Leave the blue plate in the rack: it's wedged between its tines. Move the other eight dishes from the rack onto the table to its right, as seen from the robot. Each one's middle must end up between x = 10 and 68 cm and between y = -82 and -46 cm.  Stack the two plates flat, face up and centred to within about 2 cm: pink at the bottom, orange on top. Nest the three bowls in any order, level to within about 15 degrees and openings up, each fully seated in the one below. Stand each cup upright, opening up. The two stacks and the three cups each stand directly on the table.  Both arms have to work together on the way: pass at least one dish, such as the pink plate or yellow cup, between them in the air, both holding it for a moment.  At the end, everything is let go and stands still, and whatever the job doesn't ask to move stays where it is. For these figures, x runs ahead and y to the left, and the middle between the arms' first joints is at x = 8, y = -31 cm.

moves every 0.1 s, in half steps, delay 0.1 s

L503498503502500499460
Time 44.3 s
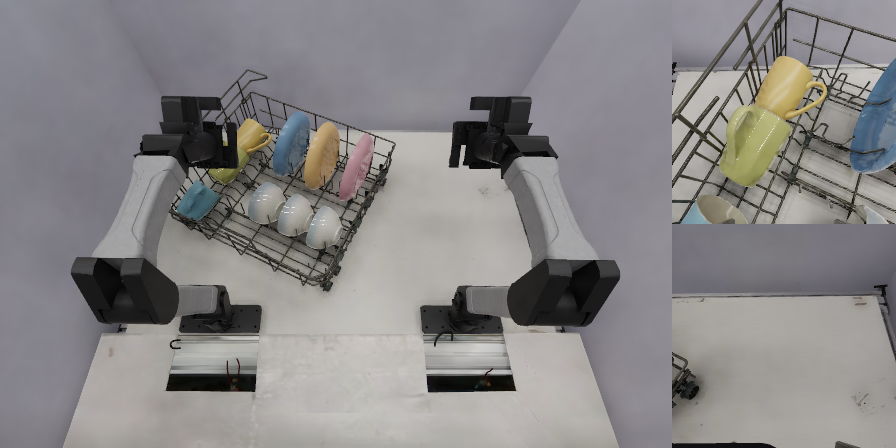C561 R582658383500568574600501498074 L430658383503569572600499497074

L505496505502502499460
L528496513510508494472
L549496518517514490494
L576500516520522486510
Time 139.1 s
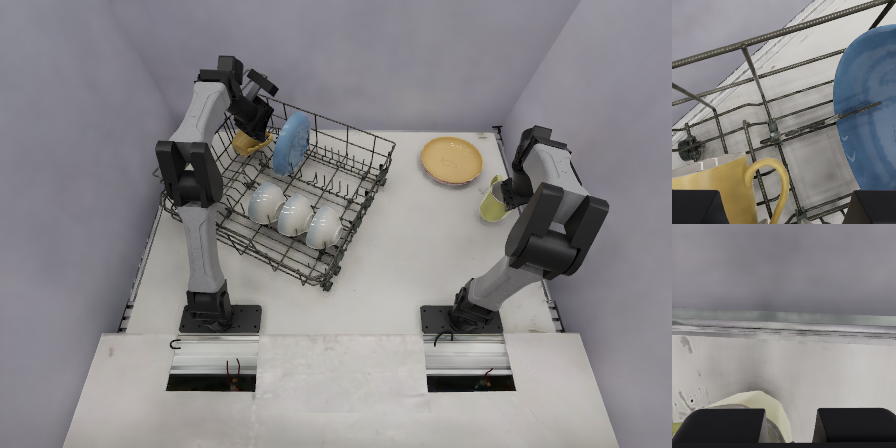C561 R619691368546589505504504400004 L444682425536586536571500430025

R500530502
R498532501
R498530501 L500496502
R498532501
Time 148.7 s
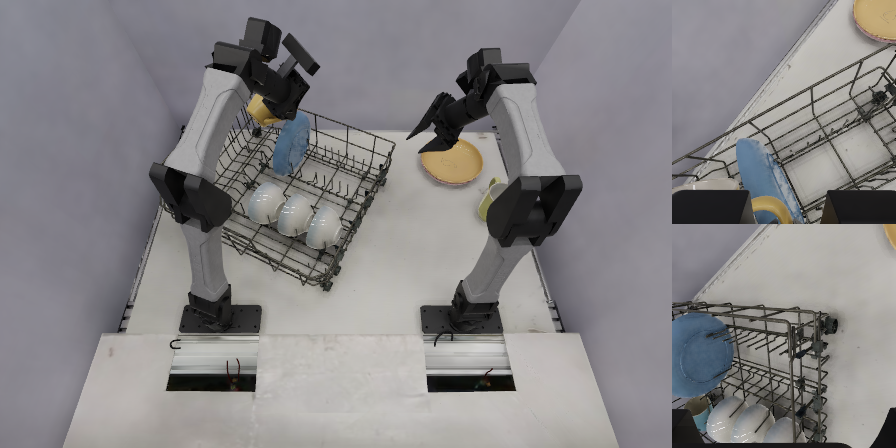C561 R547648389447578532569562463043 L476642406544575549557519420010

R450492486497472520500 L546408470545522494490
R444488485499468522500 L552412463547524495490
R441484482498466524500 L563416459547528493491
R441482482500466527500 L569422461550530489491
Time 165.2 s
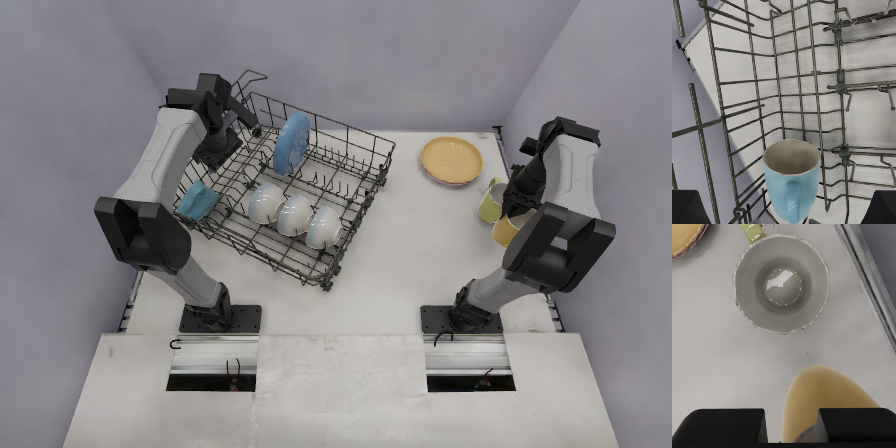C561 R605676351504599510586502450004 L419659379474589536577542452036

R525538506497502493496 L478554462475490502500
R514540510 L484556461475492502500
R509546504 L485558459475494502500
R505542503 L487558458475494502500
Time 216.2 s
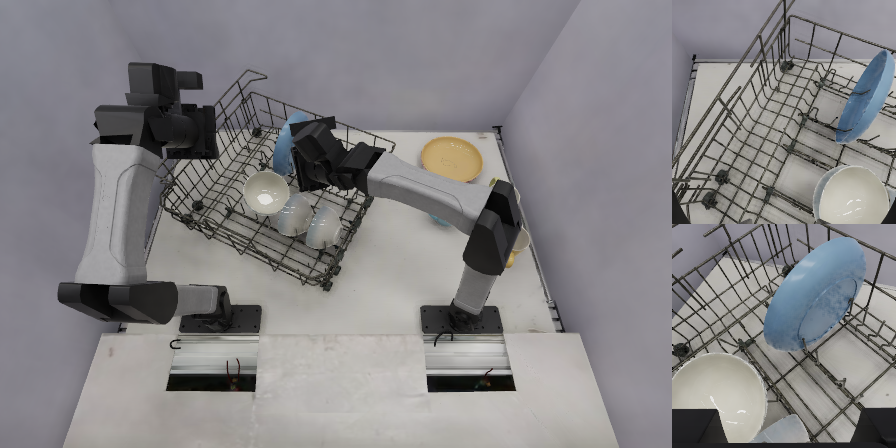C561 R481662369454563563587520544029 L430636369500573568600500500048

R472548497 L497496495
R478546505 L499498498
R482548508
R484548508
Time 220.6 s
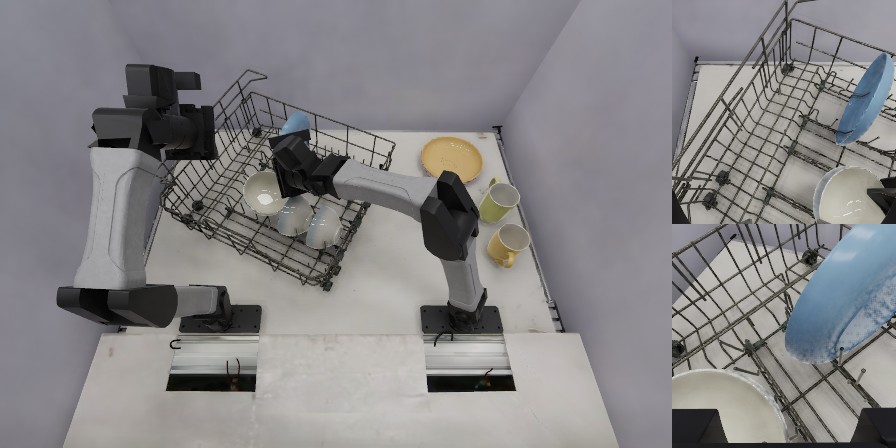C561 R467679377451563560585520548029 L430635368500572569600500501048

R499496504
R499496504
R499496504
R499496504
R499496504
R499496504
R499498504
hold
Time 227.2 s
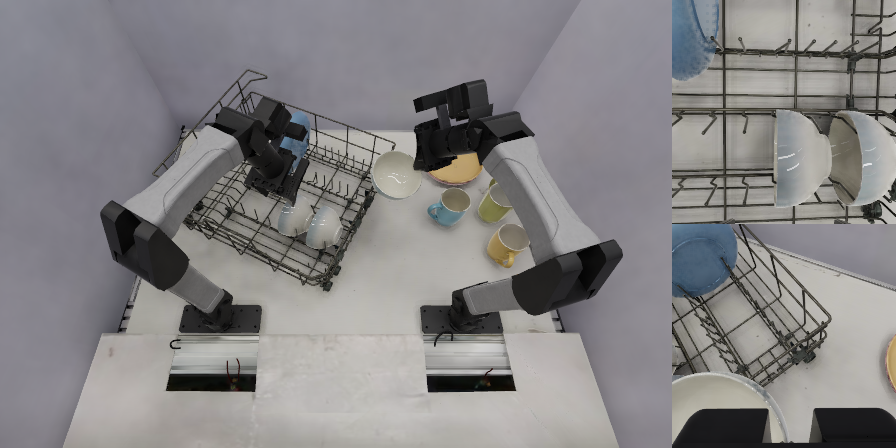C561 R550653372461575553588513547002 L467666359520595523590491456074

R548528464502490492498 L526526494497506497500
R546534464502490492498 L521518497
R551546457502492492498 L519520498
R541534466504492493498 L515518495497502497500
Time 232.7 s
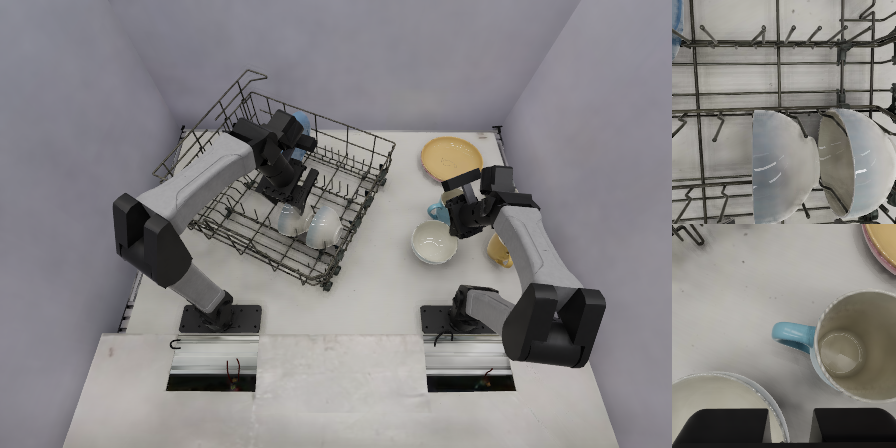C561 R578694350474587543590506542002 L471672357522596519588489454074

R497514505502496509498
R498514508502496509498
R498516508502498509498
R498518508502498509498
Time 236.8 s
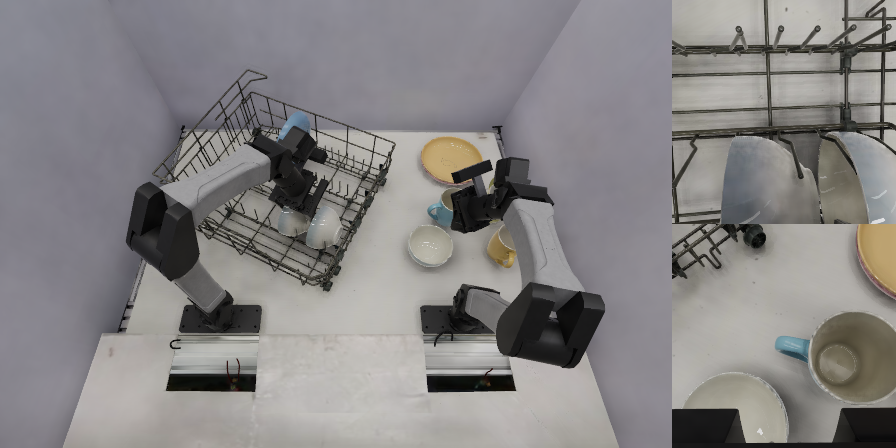C561 R579686352468583545589510544018 L477685360522595520588489453074

R502494499 L491518502
R502494499 L491516502
R502494499 L491514502
R502494499 L491514502
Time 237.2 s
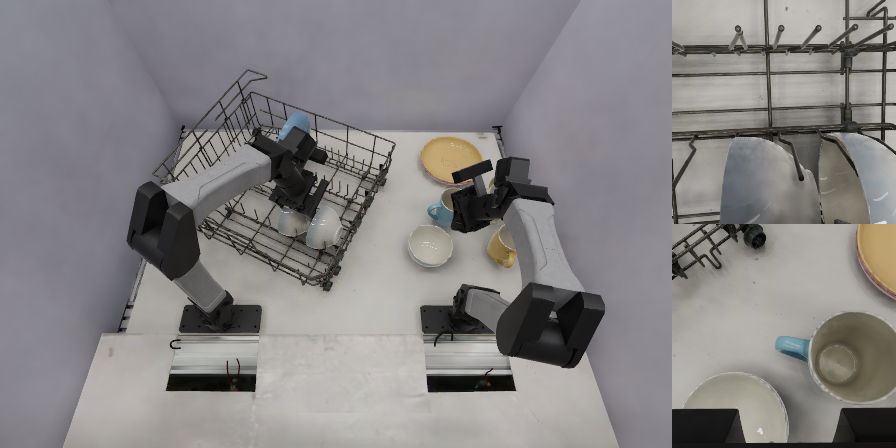C561 R579686352468583545589510544018 L477685360522596519588489453074

R502494499 L491516502
R502494499 L491514502
R502494500 L492514500
R502496500 L492514500
L492514500
L491514502
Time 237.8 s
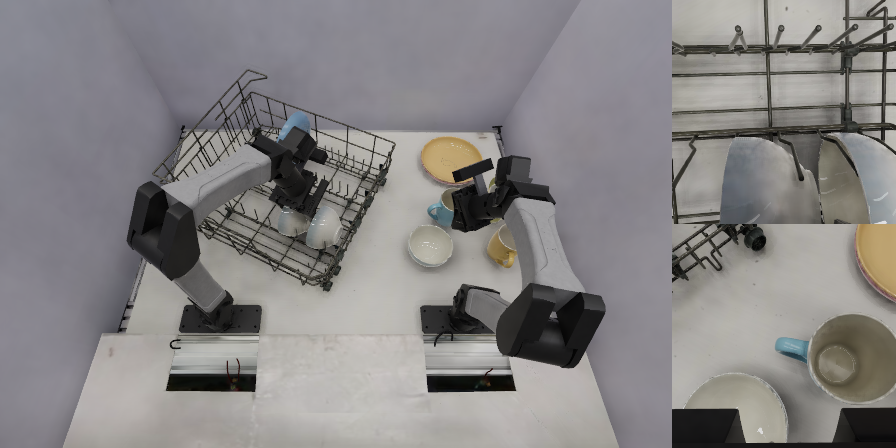C561 R579685352468583546589510544018 L477685360522596519588489453074

L491514502
L494514501
L494514501
L494514501
L494514501
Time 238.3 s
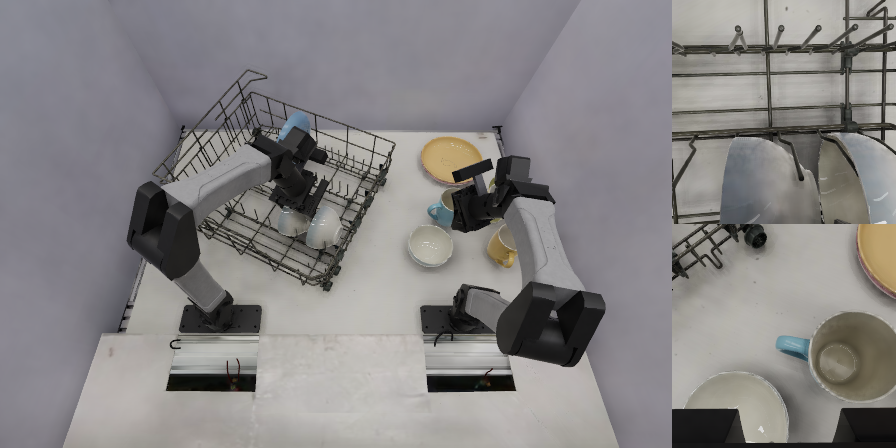C561 R579685352468584545589510544018 L477685360522596519588489453074

L494514501
L494514501
L492514500
L492514500
L490508500
L488504499
L488504499
L488504499
L490506498
L492510498
L494512499
L494514499
L494514499
L494514499
L494514499
L494514499
L494514499
L494514499
L494514499
L494514499
L491500496
L485486494
L485488494
L485488494
L491492496
L497494497
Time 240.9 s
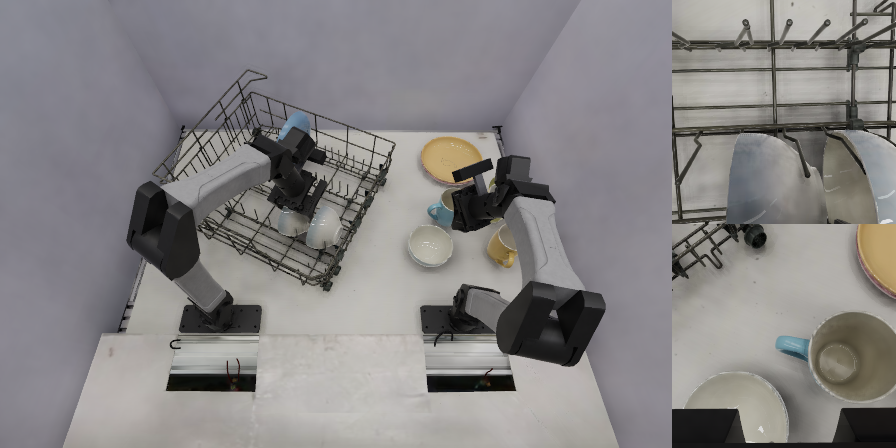C561 R579685352468584544589510544018 L475685360520596519588491454074

L499494498
L499494498
L499494498
L499494498
L499494498
L499494498
L499494498
L499494498
L499494498
L500494498
L500494498
hold
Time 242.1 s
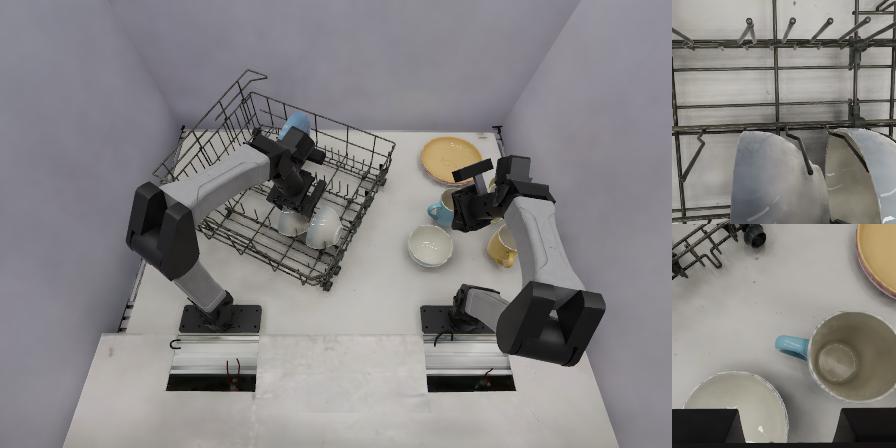C561 R579685352468584544589510544018 L475685359520596519588491454074

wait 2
L504504501
L506510501
L506512501
L508514502
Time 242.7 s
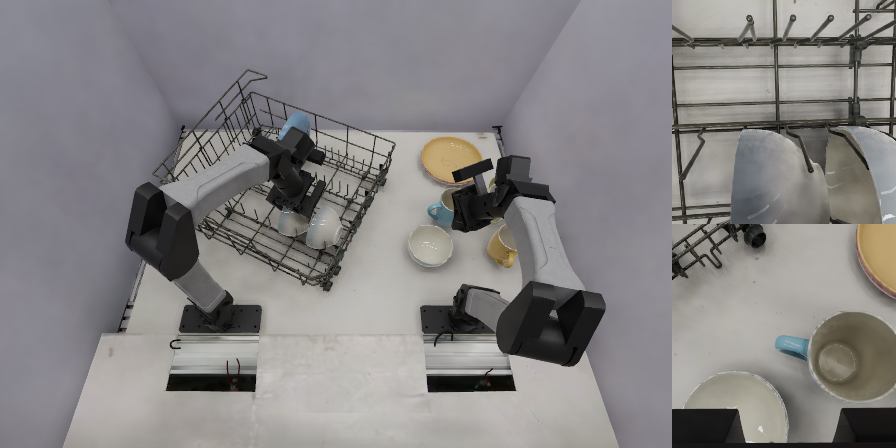C561 R579685352468584544589510544018 L474685359520596519588491454074

L511512507
L512510509
L512508509
L510506509
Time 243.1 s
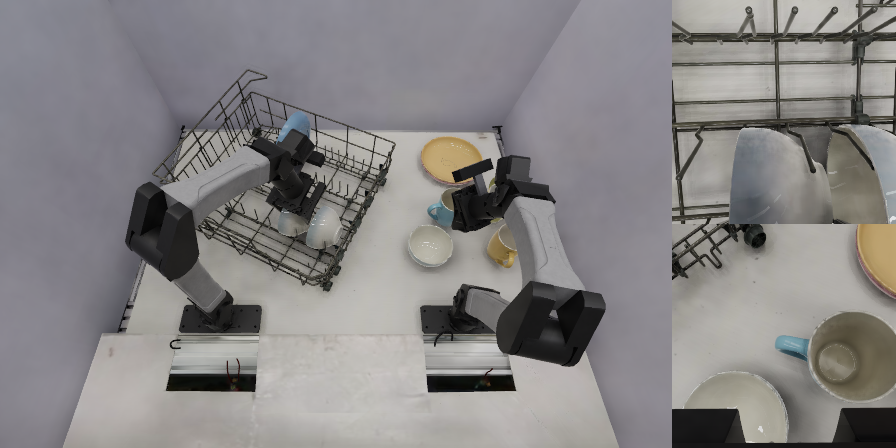C561 R579685352468584544589510544018 L474686359519596519588491454074

L509506506
L509506506
L509506506
L509506506
L509506506
L509506506
L507506504
L505506503
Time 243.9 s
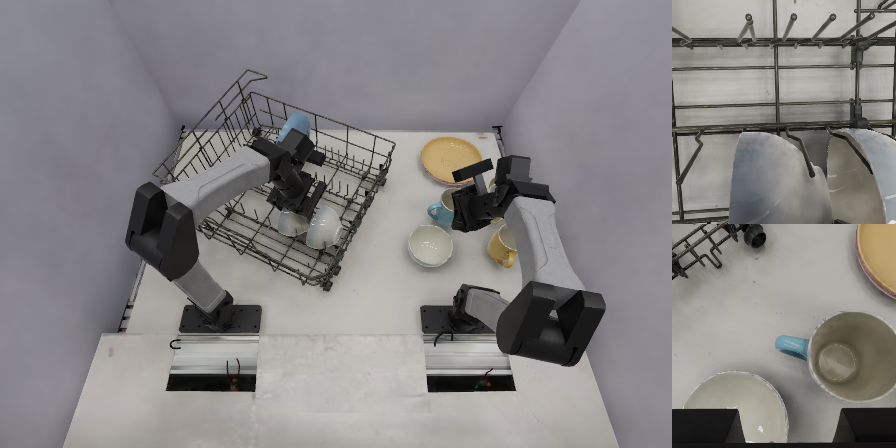C561 R579685352468584544589510544018 L475686360520596520588491454074

L504506501
L504506499
L502506499
L502506499
L502506499
L502506499
L502506499
L502506499
L502506499
L502506499
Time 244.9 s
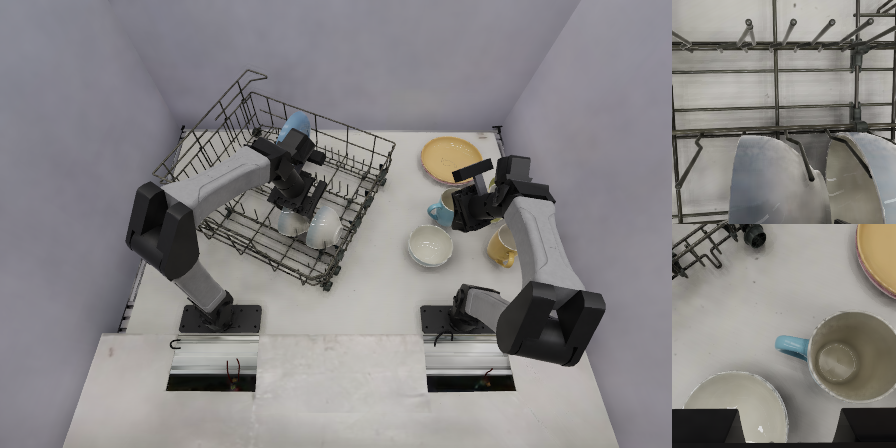C561 R579685352468584544589510544018 L475687360521596520588491454074

L502504499
hold
hold
L502502499500502500476
L500502498500502500476
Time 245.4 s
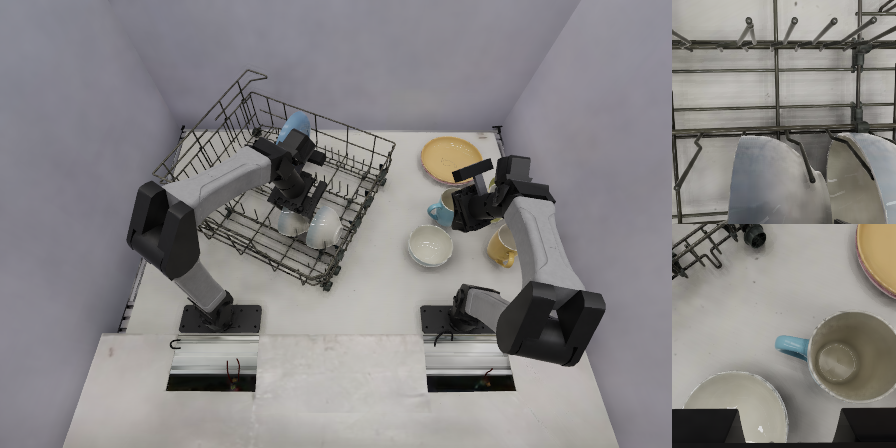C561 R579685352468584544589510544018 L475687360520596520588491454068

L498500500500500500488
L498500500500500500490
L500500500500502500490
L498500500500502500490
L500500500
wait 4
L500500498
L503498497497502493490
L505498495495502488490
L507492496489504477490
L512488493485504468490
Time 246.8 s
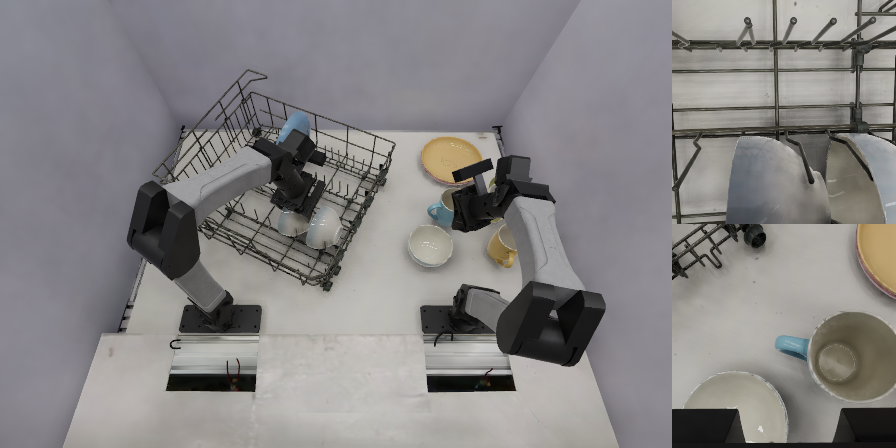C561 R579685352468584544589510544018 L475687360521596520588490454060

L514484491481506459490
L514478491480506454490
L514474491481508450490
L514470491481508448490
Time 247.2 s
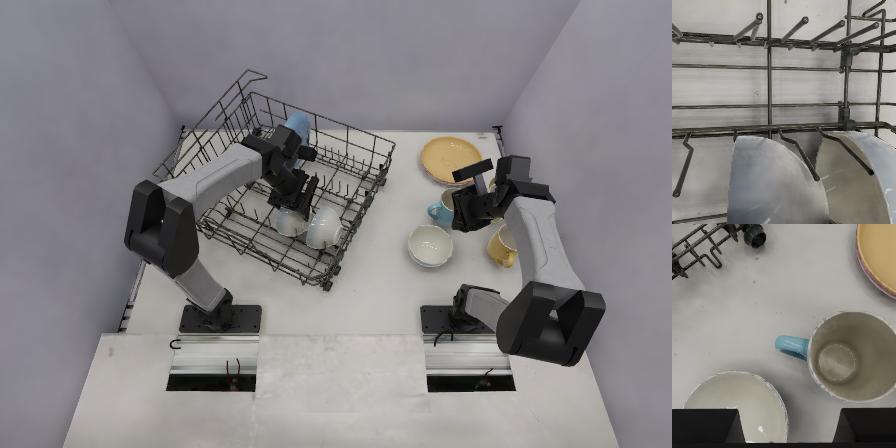C561 R579685352468584544589510544018 L475687360535593511586473457058

L512468491481508448490
L510466492481508448490
L506464493479506450490
L500464490479506452490
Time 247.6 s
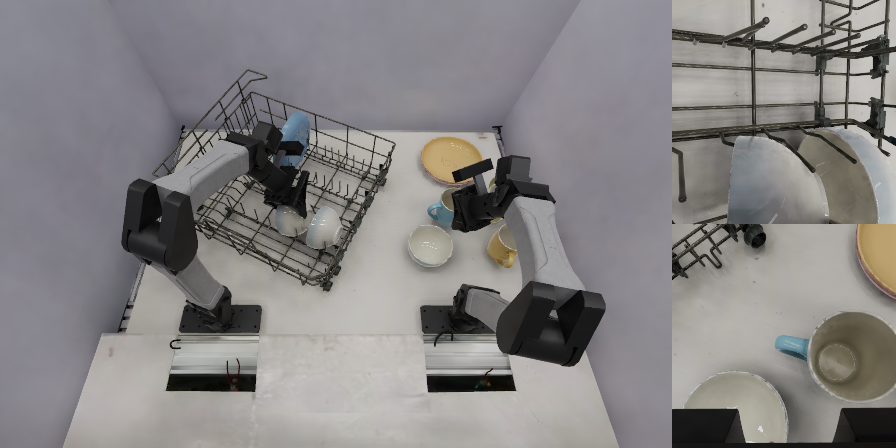C561 R579685352468584544589510544018 L474685360554584503578452461058

L499452487481504459490
L496440489484502463490
L500424492490502471490
L501412494493500478490
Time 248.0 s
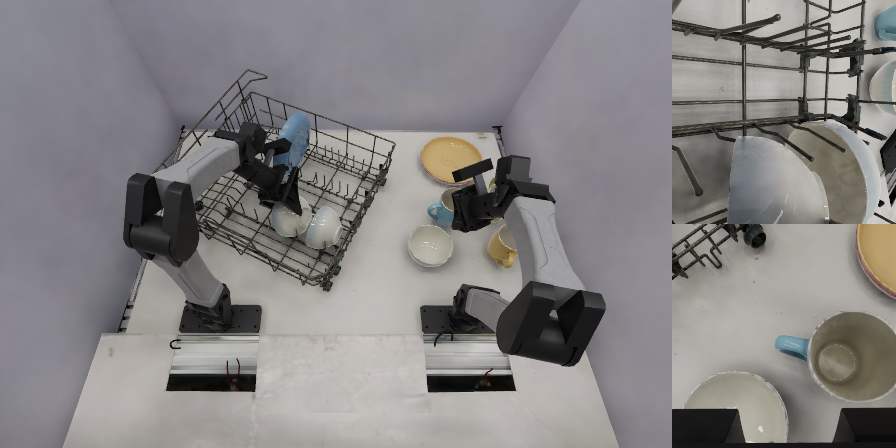C561 R579685352468584544589510544018 L472683360566575495570437466058

L503406497497500485490
L503406495496500491490
L501402494502502499490
L502400492509504506490
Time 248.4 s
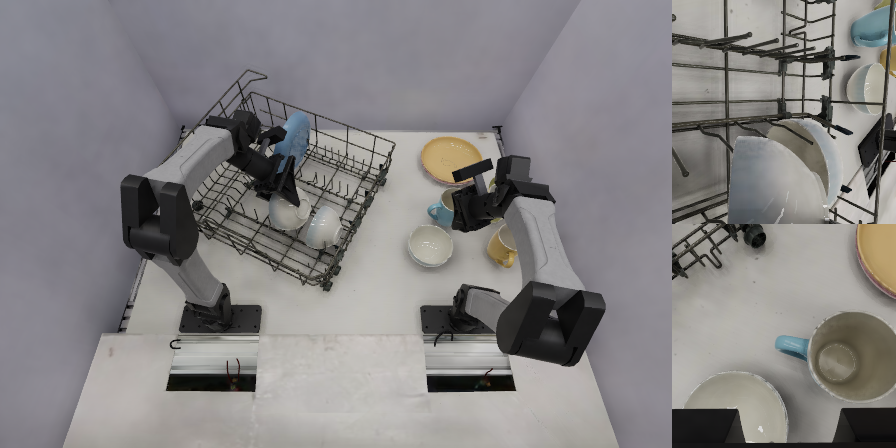C561 R579685352468584544589510544018 L472673361568573495568434467058

L502410492520510511490
L503422488532518514490
L498440481536524513490
L494448480542528512490
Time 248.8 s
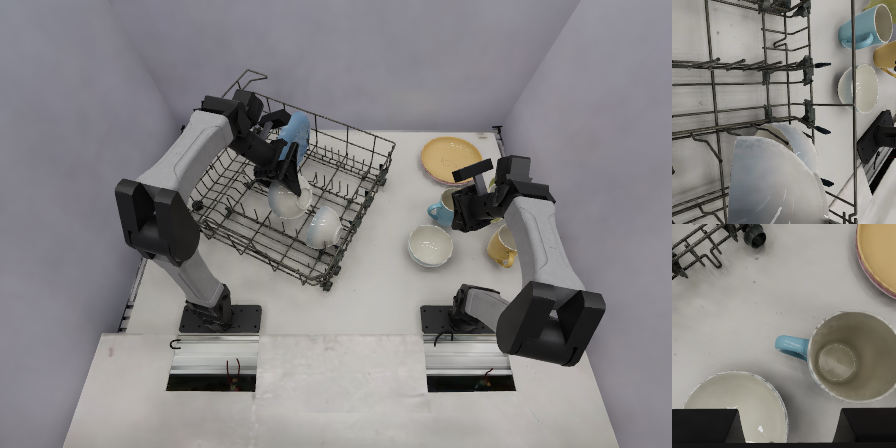C561 R579685352468584544589510544018 L474663362565576497568441457058

L492450482545532509490
L493450486550534508490
L494450490550534508490
L494450492552536508490
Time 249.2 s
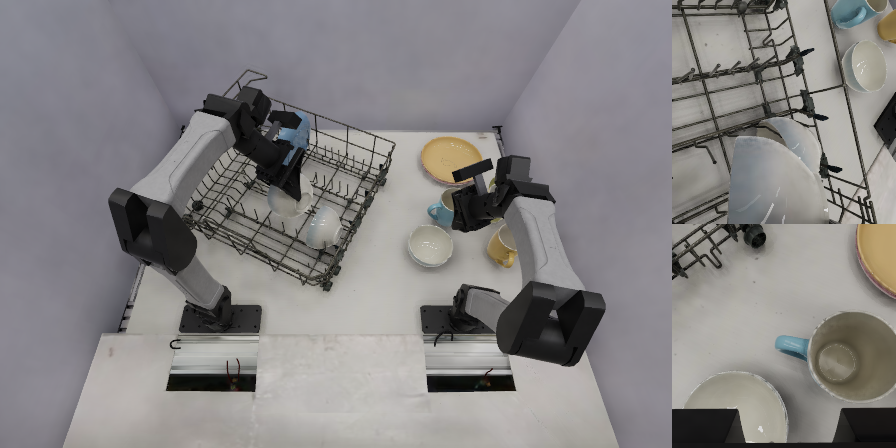C561 R579685352468584544589510544018 L474661359560580500562454437058

L495450495552536506490
L495450495552536506490
L495448497552536506490
L497450497552538506490
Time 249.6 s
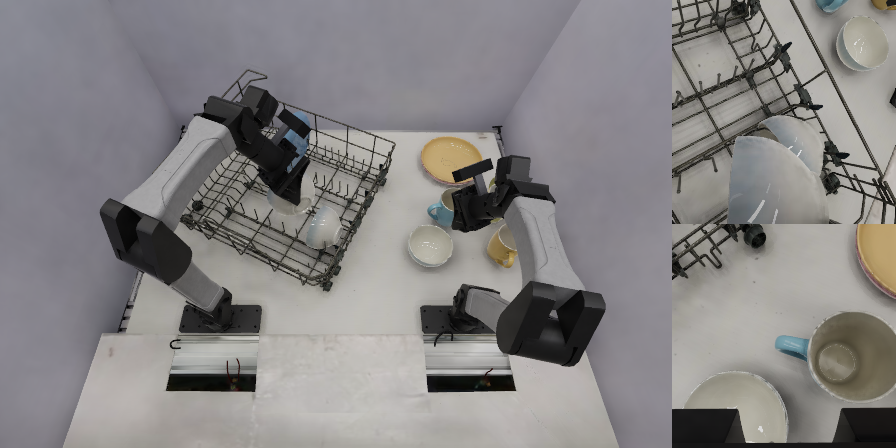C561 R579685352468584544589510544018 L475658357556583504550470419058

L498452500552538506490
L498452500552538506490
L498454500552538506490
L498454500552538506490
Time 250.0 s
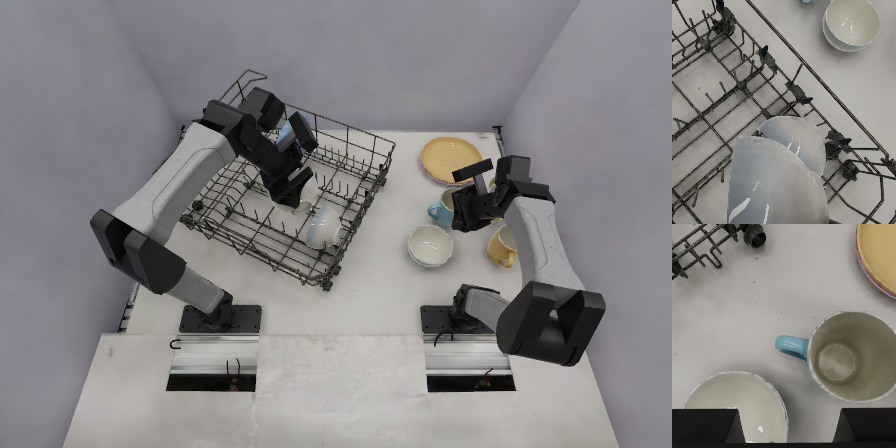C561 R579685352468584544589510544018 L476656355553584509533488406057

L498458500550538506490
L499464498548538507490
R492498500497500503526 L499466498548538507490
R483494502494500507526 L500466498548538507490
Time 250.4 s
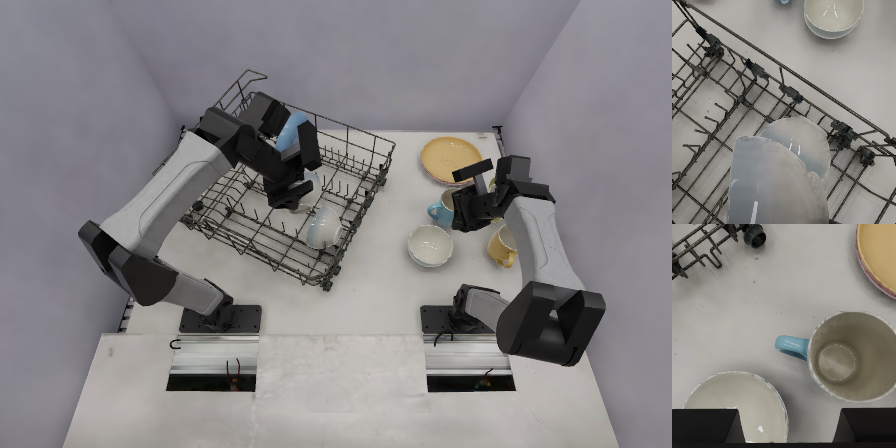C561 R579685352468584544589510544024 L477653353552585513514507401057

R459480509488498518515 L500466498548538507490
R435464515484496525500 L502464500548538507490
R438466512486496525500 L501466504538528503490
R430462508485496527500 L499466506534524502490
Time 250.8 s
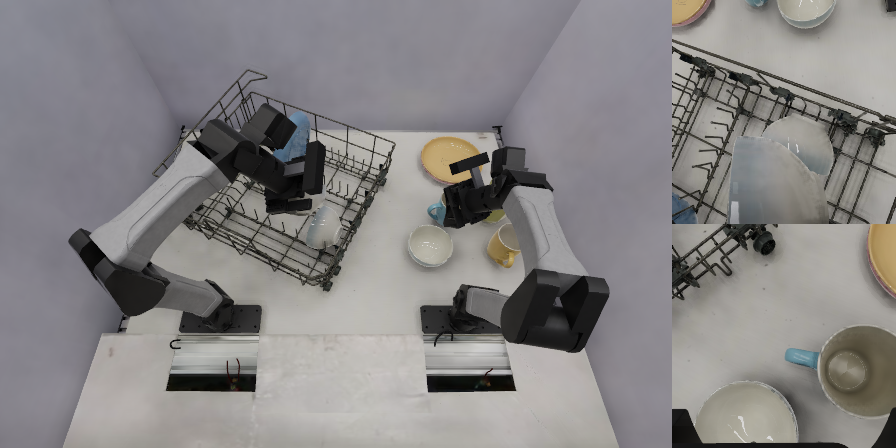C561 R575683354463584540588516545045 L478652351550585517492523403057

R425460503481496528500 L499468506535522500490
R415452504479494530500 L501468502535524500490
R408448505478492532500 L502466499535526500490
R407448501474494531500 L504462501535526500490
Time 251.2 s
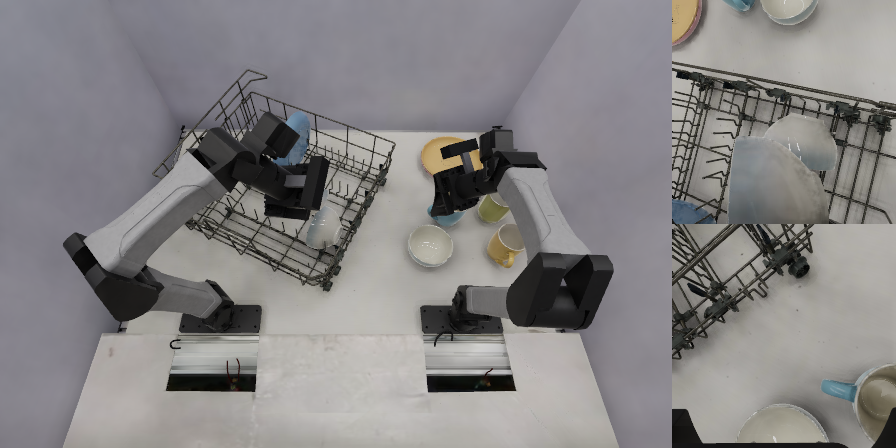C561 R565676358453582534584528547045 L479652350549585519479532408057

R406450496472494530500 L503464503535526500490
R430466490476496523500 L501466506529520499490
R432466484476496523500 L501468506529520499490
R426462481472494522500 L501466504531520499490
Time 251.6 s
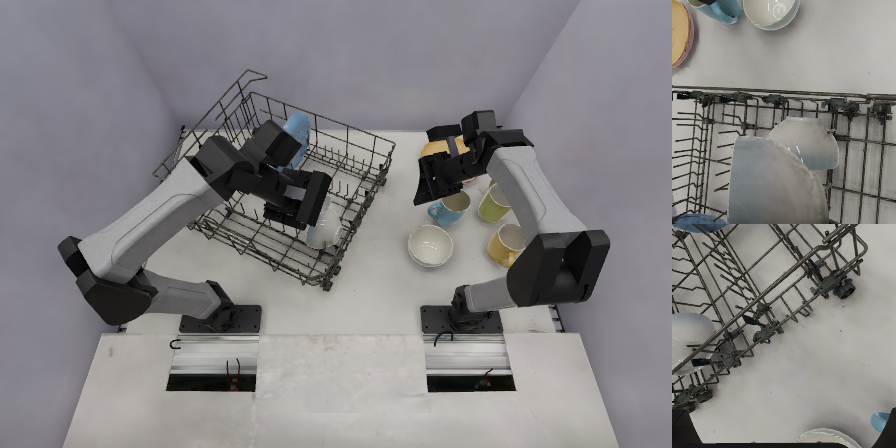C561 R553670360443579525578541547045 L480651348549585520467539414057

R411454485470492524500 L504466499533524500490
R431464488477494521500 L502466500528518496490
R432464482473496518500 L501464502530518495490
R430462475469494519500 L501464504531520497490
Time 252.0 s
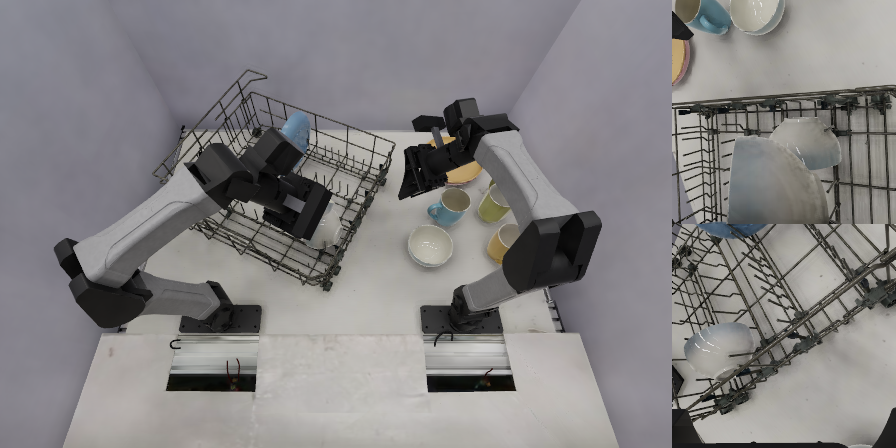C561 R542664360436575514572553546045 L481651347549585522455545423057

R415454476467492519500 L504464501533524498490
R433466478474492516500 L503464505528518496490
R435466472470494515500 L503464505528518494490
R432464467468494515500 L503464503530520497490
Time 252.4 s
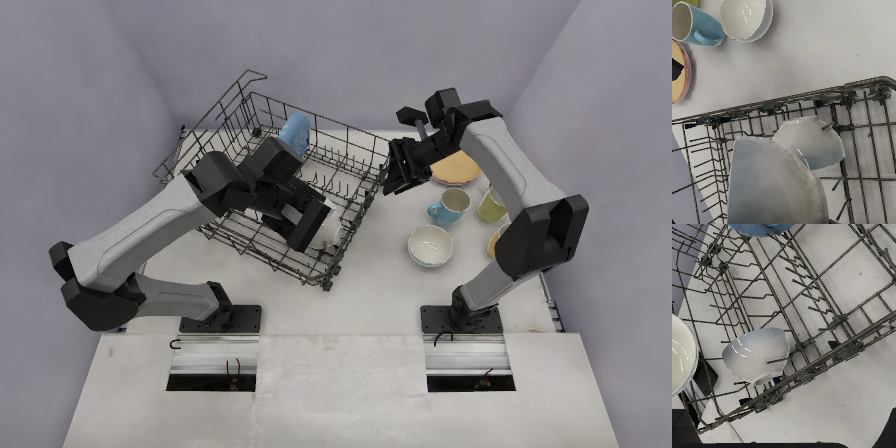C561 R532659359431572504566561544045 L482650345549584523447550431057

R417458468463492516500 L506466499533524498490
R408456464465488516500 L507464497535528498490
R412458463468490515500 L506464499536526496490
R422464465473492512500 L506462501534524496490
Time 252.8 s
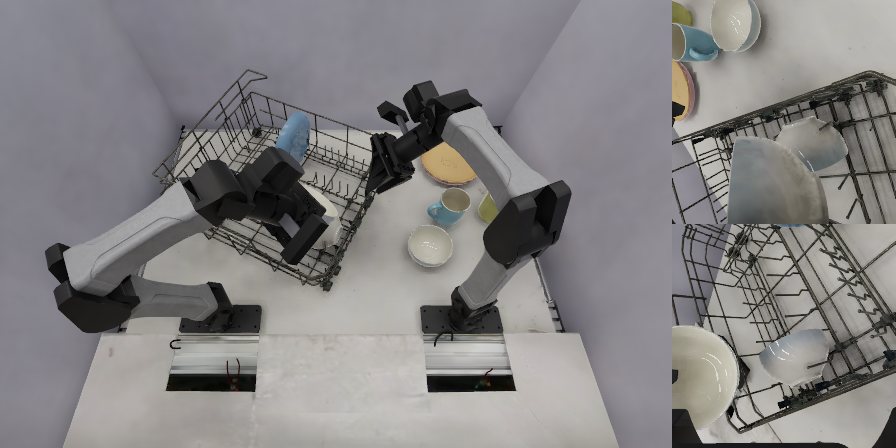C561 R521654357427568492560569539045 L483650343549584524437553444057

R434476466477494509500 L506464501530520495490
R443488472482496508500 L505464503526516494490
R452496476486498507500 L503466505524512493490
R462498487490498506500 L503466507520508492490
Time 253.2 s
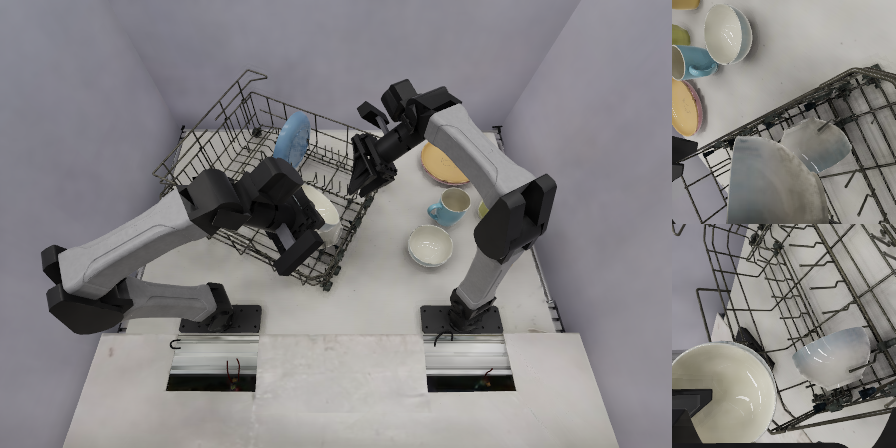C561 R511651352426565484557574536045 L484650341550583525430556456057

R470506489492498506500 L501468506518506492490
R476512490491498504500 L500468508516504492490
R478514489491498502500 L500468508514502491490
R482514488491498502500 L496472507512500493490
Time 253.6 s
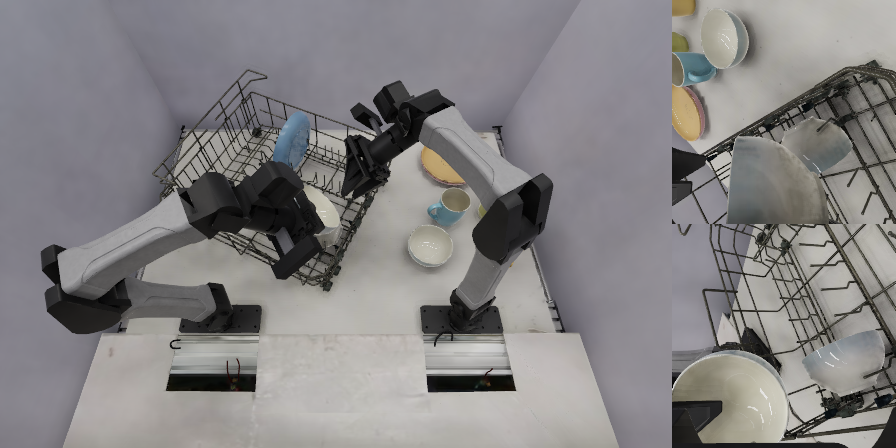C561 R508651351425564483555575536045 L484650340550583525428556460057

R486512490493498503500 L495476505510500494490
R490512491493498503500 L493482503507500496490
R492508492493498503500 L491484502507500496490
R492508492493498503500 L491484502507500496490
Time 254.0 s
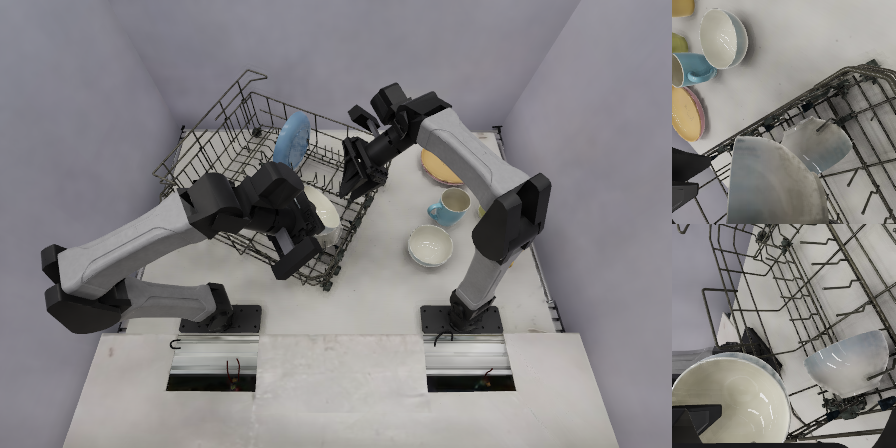C561 R507651351425563482555576535045 L484651340550583525427556460057

R492508492493498503500 L491482504507500496490
R492508492493498503500 L493478504508500494490
R492508492493498503500 L493476504508500494490
R492508490493498503500 L493476504508500494490
R492508490493498503500 L493476504508500494490
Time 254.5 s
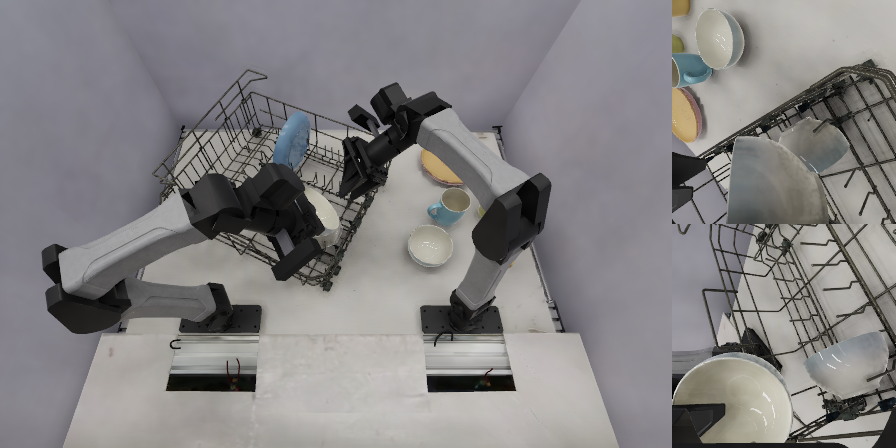C561 R507652351425563482555576535045 L484651340549583525427555460057

R494504490494498501500 L493476504508500494490
R493502494 L493476504508500494490
R493500494 L493478504508500494490
R493500494 L495482503505500495490
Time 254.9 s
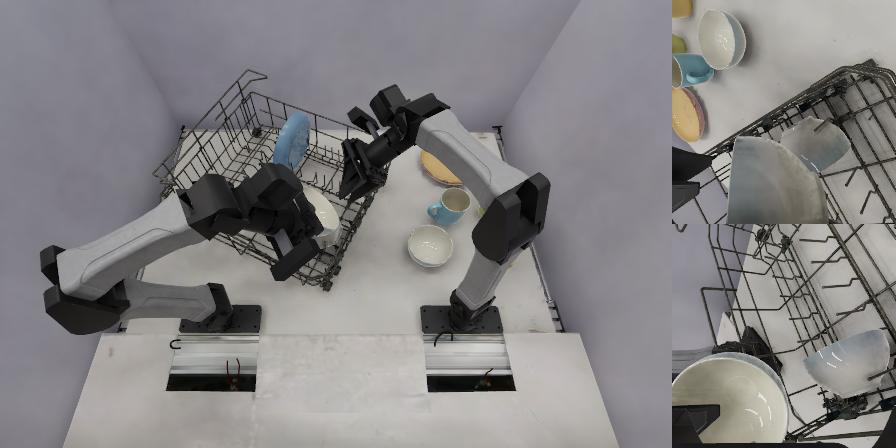C561 R507652351425563481555576535045 L484650340550583525427556461057

R493500494 L499488504
R493500494 L501492504
R495500495 L501494504
R495500495 L501494504
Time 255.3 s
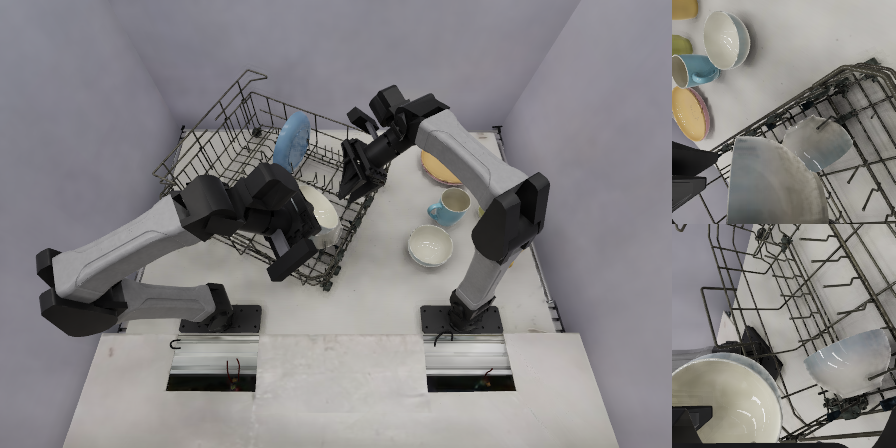C561 R506652350425563481555576534045 L483649340551582526428558462057

R497500497 L501494504
R497500497 L501494504
R497500497 L501494504
R497500497 L501494504
R497500497 L501494504
R497500497 L501494504
L501494504
L501494502
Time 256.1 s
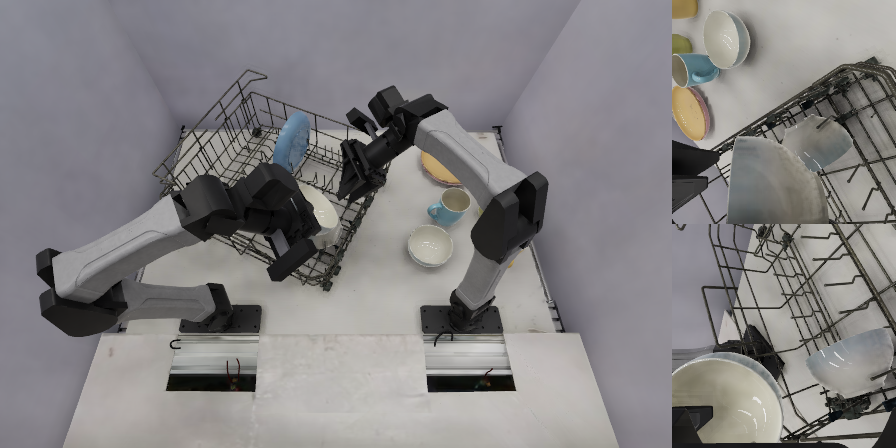C561 R506653350425563480555577534045 L483649340551582526428558462057

L501494502
L502494500
L504494501
R498500501 L504494501
R494500501501502502500 L504494501
R482508496 L504494501
R473518492 L504494501
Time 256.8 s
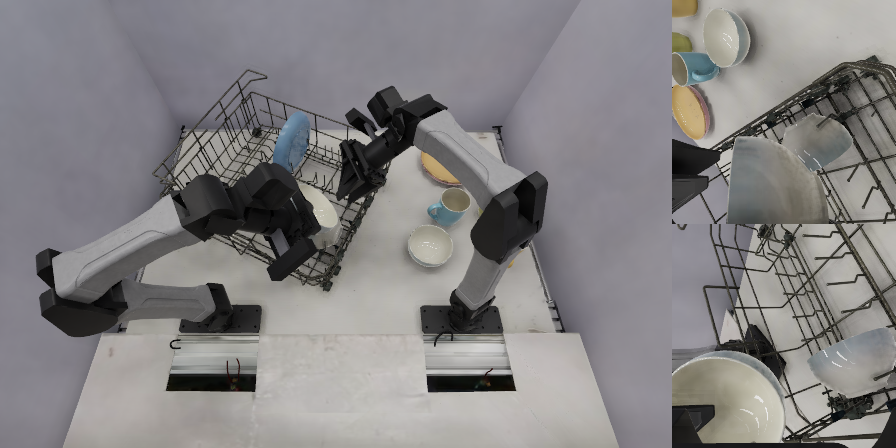C561 R505653350424562480554577533045 L483649340551582527428558462057

R478514491 L502496500
R479512493501500502500
R482508498
R482514498
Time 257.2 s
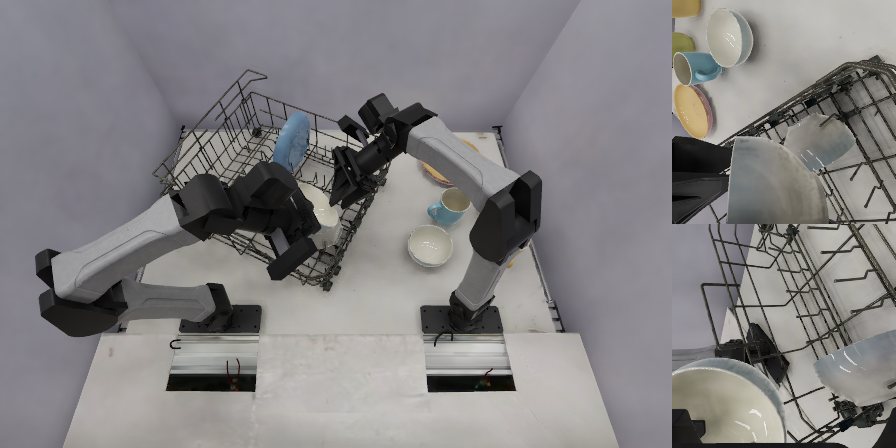C561 R501655348424561478554578532045 L483648340552581527428558462057

R485514494
R488512497
R490510500
R490510500506502499500
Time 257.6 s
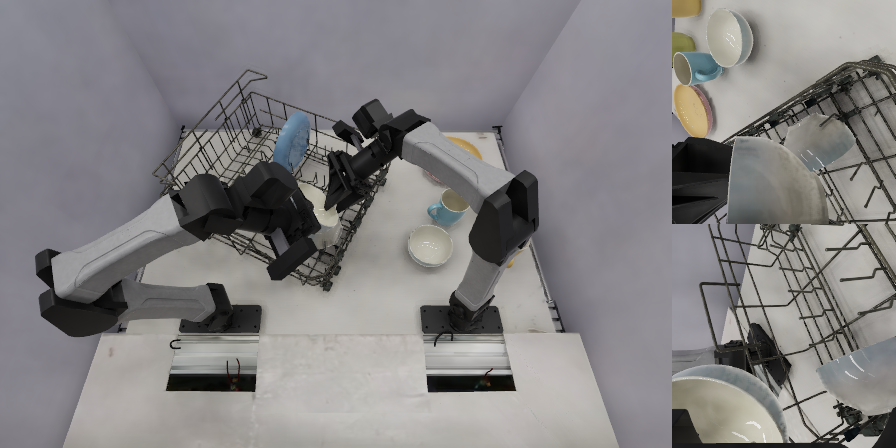C561 R498658346424561477553579532045 L483648340552581527428558462057

R490510498506502499500
R494508499507502497500
R500508500505502497500
R503506503505502497500
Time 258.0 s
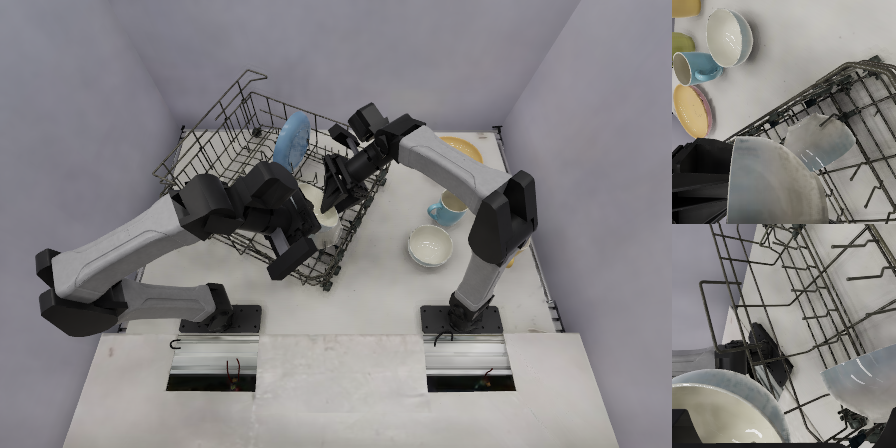C561 R496659345424560476552579532045 L483648340552581527428558462057

R505506505507504497500
R505506505507504497500
R505506505505504497500
R505502505507502497500
R505502505507502497500
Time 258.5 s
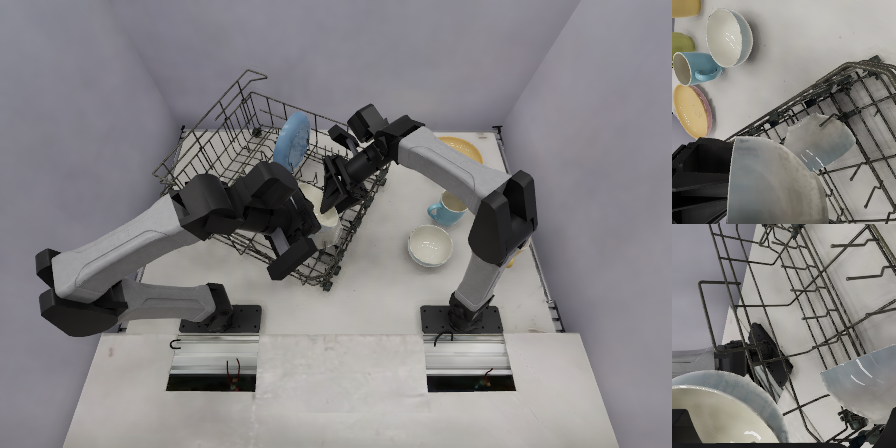C561 R496659345424560476552579532045 L483648340552581527428558462057

R505502505507502497500
R505502505507502497500
R505502505507502497500
R505502505507502497500
R505502505507502497500
R505500503
R504498501
R504496501
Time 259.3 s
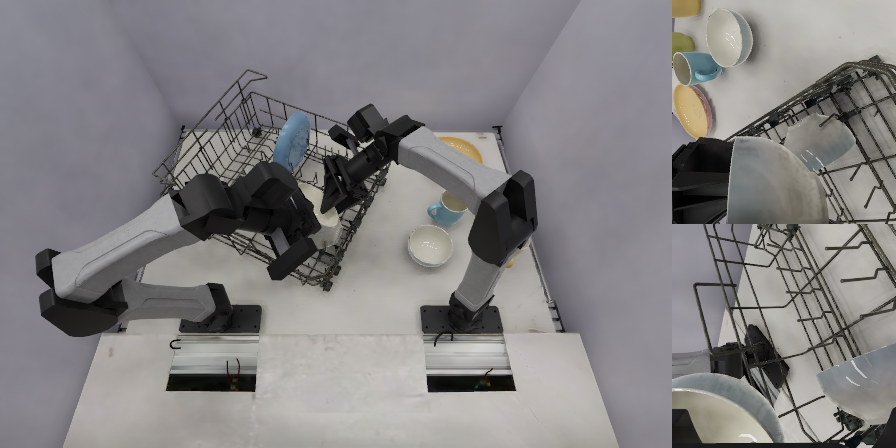C561 R496660346424561477554578532045 L483648340552581527428558462057

R504496499
R504496499
R504496499
R502496499
R502496499
R502494499
R502494499
R502494499
R502494499
R502494499
R502494499
R502496499
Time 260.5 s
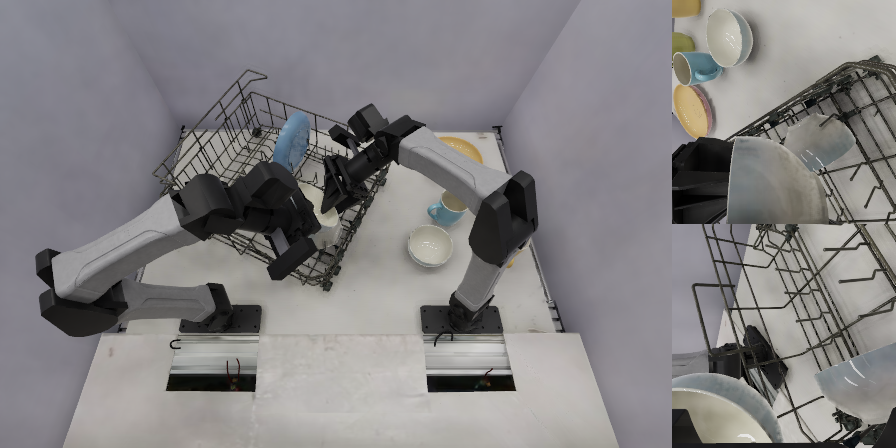C561 R497660346424562478554578533045 L483648340552581527428558462057

hold
hold
hold
hold
R500500500500500500460
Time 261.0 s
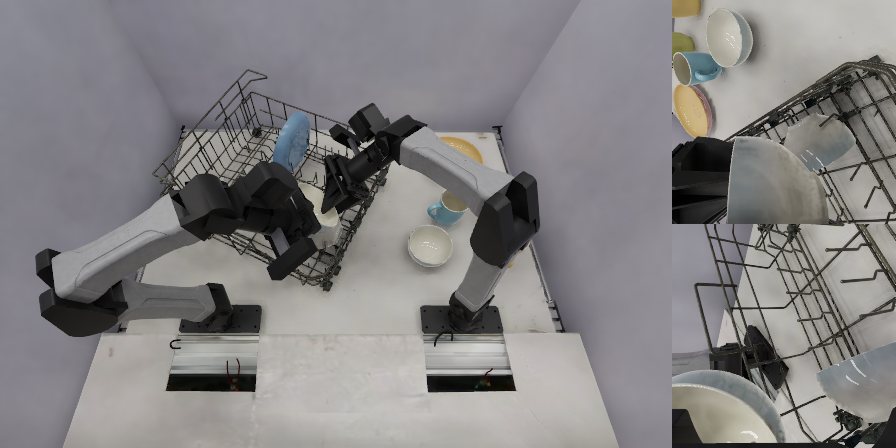C561 R497659346424562479554577533045 L483648340552581527428558462057

R500500500500500500460
R500500500500500500470
R500500500500500500491
hold
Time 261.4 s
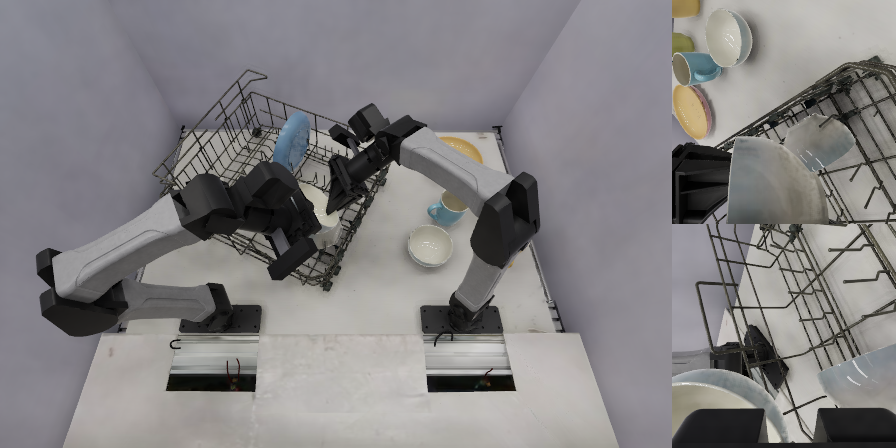C561 R497659345424562478553577534004 L483649340551581527428558462057

hold
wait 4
R500500500 L500500500500498500517
R500498500 L498500500500498500517
R498494500498500501497 L496502499500498502514
